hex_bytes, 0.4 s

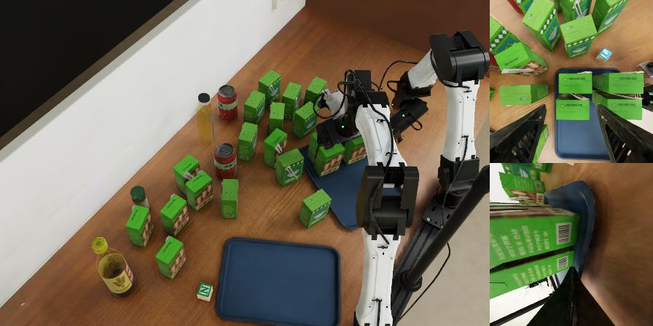R 371 1080 821, -74 48 -47, 40 88 26, 0. L 233 954 760, -20 91 36, 90 2 43, 76. Camera 1101, 0 82 58, 100 0 0

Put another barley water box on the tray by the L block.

800800800800800800FFFAD85048E59DC9B952A1D7
